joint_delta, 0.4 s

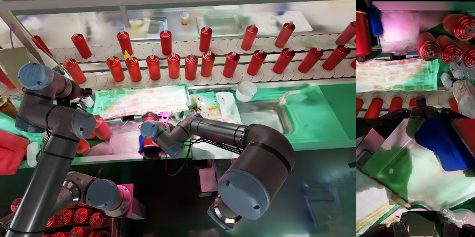R joints 133 -86 126 -133 -123 86, 330 -22 117, 40 -39 -83, 69 73 -1, 45. L joints 71 -127 112 -102 -80 -15, 372 373 410, 47 1 -88, 0 100 2, 0. Camera -171 -8 1072, 52 -2 -86, -6 -100 -1

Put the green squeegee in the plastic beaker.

R432522458527527385460 L500500500500500500499
